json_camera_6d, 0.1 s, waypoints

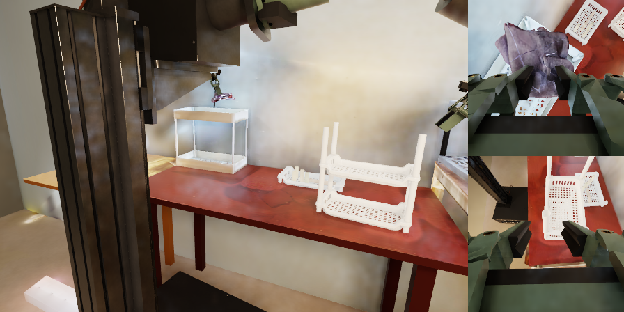R 560 -82 723, -54 70 46, 47 -20 86, 46. L -76 -321 1387, 40 88 27, 16 22 -96, 29. Camera 429, 1 -97 -24
{"right": {"position": [0.560, -0.082, 0.723], "rotation": [-0.694, -0.685, 0.223, 0.474, -0.201, 0.857], "gripper": 0.046}, "left": {"position": [-0.076, -0.321, 1.387], "rotation": [0.904, -0.424, 0.055, 0.162, 0.220, -0.962], "gripper": 0.029}}

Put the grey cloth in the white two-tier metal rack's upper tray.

{"right": {"position": [0.560, -0.079, 0.724], "rotation": [-0.693, -0.685, 0.223, 0.479, -0.207, 0.853], "gripper": 0.046}, "left": {"position": [-0.094, -0.322, 1.418], "rotation": [0.900, -0.425, 0.093, 0.199, 0.213, -0.957], "gripper": 0.000}}
